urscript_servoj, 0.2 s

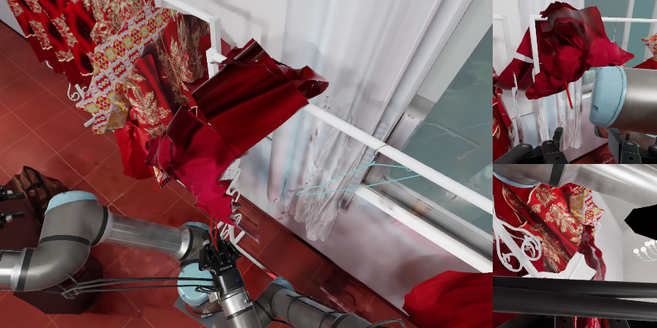R joints 164 -83 139 -245 -112 32, 109 242 1504, 61 78 14, -69 44 57, 29. L joints 36 -133 -15 -189 77 -5, -91 705 1598, 70 -60 -38, -65 -76 0, 54. Camera -127 -2 2360, 48 26 -83, 48 -88 0
servoj([2.8547, -1.4405, 2.4280, -4.2702, -1.9464, 0.5672]) # right
rq_move(169) # right
servoj([0.6275, -2.3226, -0.2673, -3.2966, 1.3502, -0.0910]) # left
rq_move(98) # left

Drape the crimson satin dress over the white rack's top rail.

servoj([2.7587, -1.4468, 2.4606, -4.2851, -1.8436, 0.5906]) # right
rq_move(254) # right
rq_move(97) # left
